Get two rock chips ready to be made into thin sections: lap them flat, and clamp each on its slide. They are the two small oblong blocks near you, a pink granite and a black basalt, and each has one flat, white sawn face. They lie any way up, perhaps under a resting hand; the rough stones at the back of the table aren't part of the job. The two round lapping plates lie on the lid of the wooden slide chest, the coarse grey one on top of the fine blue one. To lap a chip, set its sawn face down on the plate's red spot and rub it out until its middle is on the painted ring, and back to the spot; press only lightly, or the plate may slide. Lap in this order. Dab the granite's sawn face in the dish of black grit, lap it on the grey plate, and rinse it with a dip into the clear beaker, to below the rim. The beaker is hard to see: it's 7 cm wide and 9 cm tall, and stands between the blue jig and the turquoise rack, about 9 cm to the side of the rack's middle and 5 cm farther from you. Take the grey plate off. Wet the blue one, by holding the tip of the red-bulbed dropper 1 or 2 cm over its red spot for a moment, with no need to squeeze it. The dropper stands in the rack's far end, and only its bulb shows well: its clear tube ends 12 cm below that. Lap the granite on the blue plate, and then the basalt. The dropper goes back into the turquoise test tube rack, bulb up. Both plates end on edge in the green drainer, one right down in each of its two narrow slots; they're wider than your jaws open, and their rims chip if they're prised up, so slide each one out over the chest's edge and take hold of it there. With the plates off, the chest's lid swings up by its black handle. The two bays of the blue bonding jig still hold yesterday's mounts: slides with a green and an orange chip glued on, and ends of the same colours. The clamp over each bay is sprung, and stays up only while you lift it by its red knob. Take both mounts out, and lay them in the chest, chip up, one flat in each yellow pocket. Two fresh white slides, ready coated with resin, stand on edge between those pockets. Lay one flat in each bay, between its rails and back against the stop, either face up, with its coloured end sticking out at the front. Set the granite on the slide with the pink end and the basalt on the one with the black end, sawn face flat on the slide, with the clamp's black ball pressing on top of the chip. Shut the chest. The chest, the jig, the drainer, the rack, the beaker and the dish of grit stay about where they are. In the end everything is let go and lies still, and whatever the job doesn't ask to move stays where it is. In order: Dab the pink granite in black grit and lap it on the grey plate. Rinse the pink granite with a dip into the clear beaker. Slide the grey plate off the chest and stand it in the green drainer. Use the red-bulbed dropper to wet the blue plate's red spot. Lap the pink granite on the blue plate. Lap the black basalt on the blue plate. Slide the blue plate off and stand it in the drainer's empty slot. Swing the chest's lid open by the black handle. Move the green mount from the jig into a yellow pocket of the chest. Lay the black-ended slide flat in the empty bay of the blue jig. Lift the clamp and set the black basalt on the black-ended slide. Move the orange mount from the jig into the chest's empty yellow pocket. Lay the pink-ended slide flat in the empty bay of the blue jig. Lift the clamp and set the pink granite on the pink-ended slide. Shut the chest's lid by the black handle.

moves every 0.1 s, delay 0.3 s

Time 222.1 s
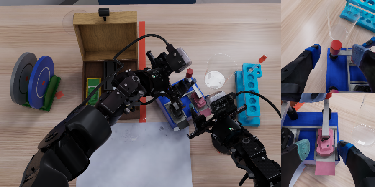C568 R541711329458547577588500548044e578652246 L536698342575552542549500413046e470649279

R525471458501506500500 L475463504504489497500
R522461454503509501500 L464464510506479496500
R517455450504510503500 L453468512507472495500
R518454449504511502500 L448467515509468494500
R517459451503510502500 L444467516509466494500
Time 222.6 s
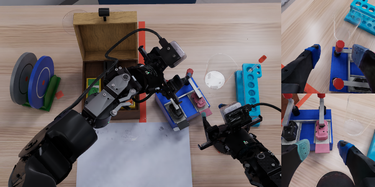C568 R549702319463545581591499542044e586644238 L529688343570551551558503418046e461651275

R514463454502508502500 L444467515509466494500
R511472464501506501500e509460493 L445467516509466494500
R507481473500504501500e504472494 L446468516509467494500
R505491486500503500500 L452473516507471495500
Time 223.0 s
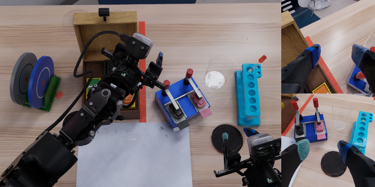C568 R557684300476538589596499527044e596625227 L508676350542538582588505453046e452655266

R501498495 L461478516506476496500e520506498
L477489520504486497500e523504503
L488501523501494497500
L495508521
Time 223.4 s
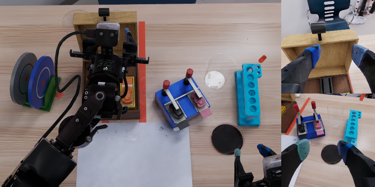C568 R560677291480537591598500521044e598615225 L488664356504526597600503495046e454657263

L497501519
L498500511
L498500505
L499499502
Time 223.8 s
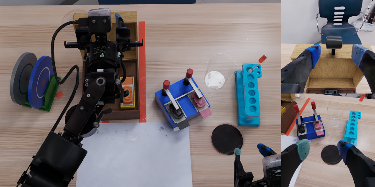C568 R560677291480537591598500521044e598615225 L483664364496524597600501504046e460657265

hold
L499498501
L499498501
hold
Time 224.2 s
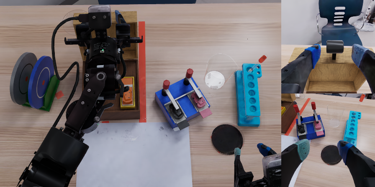C568 R560677292480537591598500521044e598615225 L483664366496524597600501504046e461657267

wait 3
L500500499500499500473
L500501499500499500473
L500501499499500500484
L501501499
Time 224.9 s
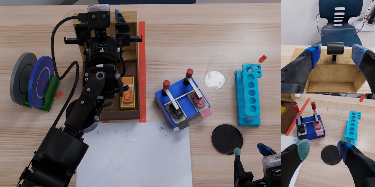C568 R560677292480537591598500521044e598615225 L483664366496524597600500504041e461657267

L501500483500500501500
L502498468
L502498458502501500506
L502501457503501500500e499514458
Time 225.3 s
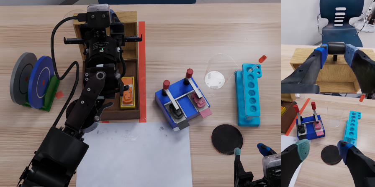C568 R560677292480537591598500521044e598615225 L482664365495524597600500505024e460657266

L503506457e505513454
L502509457502500500500
L502514458
L502517460
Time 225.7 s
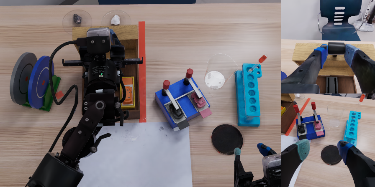C568 R560677292480537591598500521044e598615225 L483663350495522597600501505024e458661254

L502521462501500500500e509499455
L502525463e513497455
L503530465
L503533467500500500500
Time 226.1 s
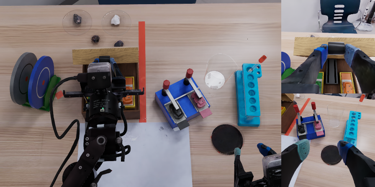C568 R560677292480537591598500521044e598615225 L484668335495520598600500505024e458662239

L503535471496501500500
L502538473491500500500
L501542477485500500500e507496486
L500546479480500500500e507497490
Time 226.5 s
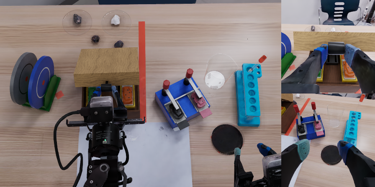C568 R560677292480537591598500521044e598615225 L485679323495518598600500505024e461661226

L502543485480501499500
L503535491483501499500
L502529495486500499500
L501524497489500499500
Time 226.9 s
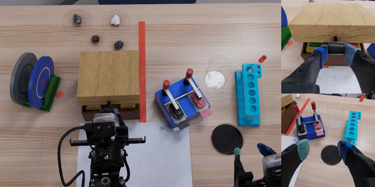C568 R560677292480537591598500521044e598615225 L485694315495537593600500505024e463660221

L501513499494500499500
L501505500
hold
hold
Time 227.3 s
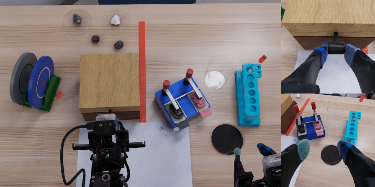C568 R560677292480537591598500521044e598615225 L485704313496552585600500505024e464660223

hold
L501500500500501500521
L501500500500501500521
L500500500500500500514
hold
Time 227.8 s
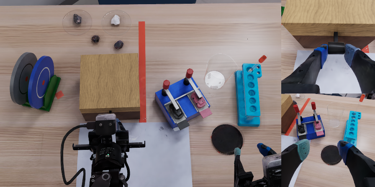C568 R560677292480537591598500521044e598615225 L485705313496553585600500505028e464660223

hold
hold
hold
L498491485
